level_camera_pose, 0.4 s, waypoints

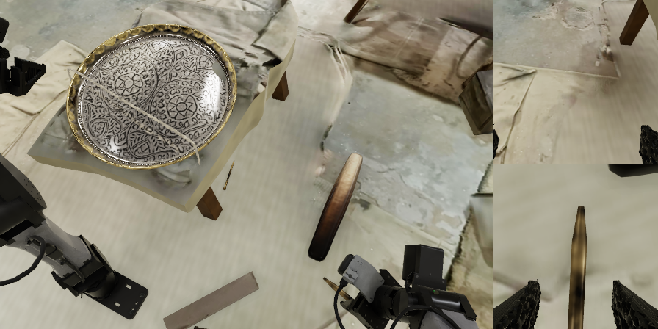R 218 811 148, -38 88 27, 63 4 78, 51. L -447 551 547, 34 57 75, 90 2 -43, 94. Camera 846, 0 87 49, 100 0 0
R555703287462588527563504578051 L388638387534557575590502457094

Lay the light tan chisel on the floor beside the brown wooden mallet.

R554707290464589528565502576050
